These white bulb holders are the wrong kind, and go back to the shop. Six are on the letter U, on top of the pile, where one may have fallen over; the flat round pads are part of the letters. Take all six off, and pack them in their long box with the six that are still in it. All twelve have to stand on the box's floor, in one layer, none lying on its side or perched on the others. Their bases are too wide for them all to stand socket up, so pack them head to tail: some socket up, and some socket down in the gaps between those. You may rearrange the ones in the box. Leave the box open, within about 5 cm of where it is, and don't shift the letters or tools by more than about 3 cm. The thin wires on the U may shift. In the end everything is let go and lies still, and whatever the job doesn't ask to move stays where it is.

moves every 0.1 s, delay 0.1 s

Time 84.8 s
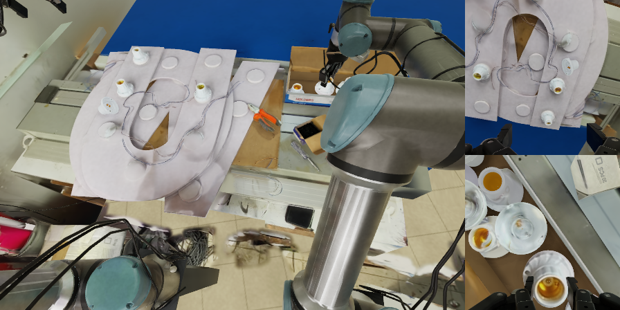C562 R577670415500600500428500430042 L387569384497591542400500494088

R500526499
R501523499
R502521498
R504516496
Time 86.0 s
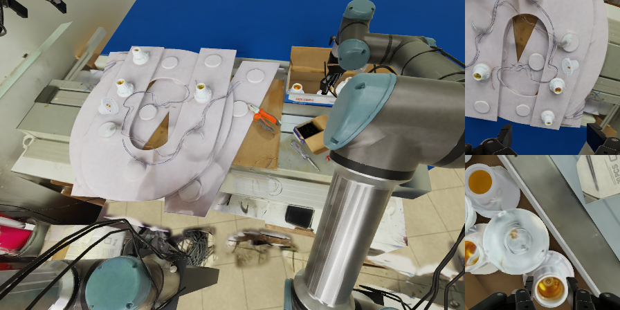C562 R580678412500600500428500430042 L387569384497591542400500494088

R503501498
R502501499
hold
hold
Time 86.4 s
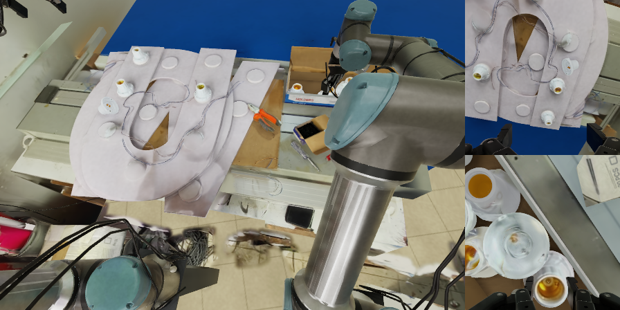C562 R581678412500600500428500430054 L387569384497591542400500494088

R501500499500500500492
R501497499500500500491
R501493499500500500491
R501489500500500500491
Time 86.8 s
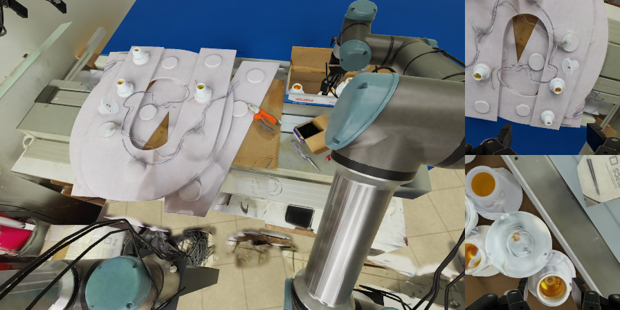C562 R581678412500600500428500430051 L387569384497591542400500494088

R500485500499500500495
R500482501
R500479501
R500479501
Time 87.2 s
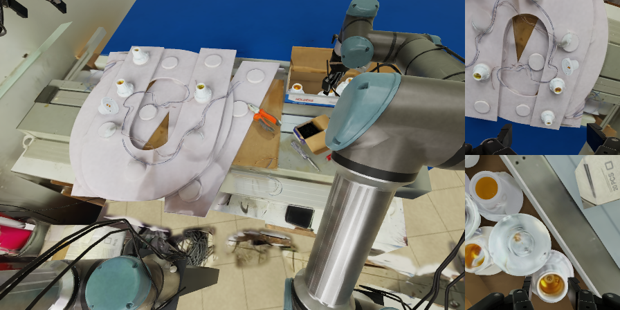C562 R581675411500600499428499430046 L387569384497591542400500494088

R500478501
R500477501500500500540
R500476501501500500540
R500477501501500500540
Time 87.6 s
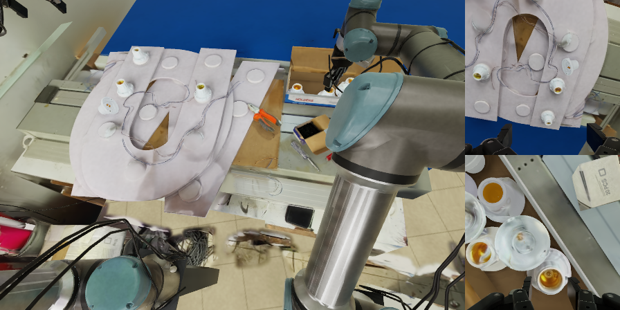C562 R581670411500600499428499430046 L387569384497591542400500494088

R500479501501500500540
R500484501500500500534
R500489501500500500519
R500493501500500500505
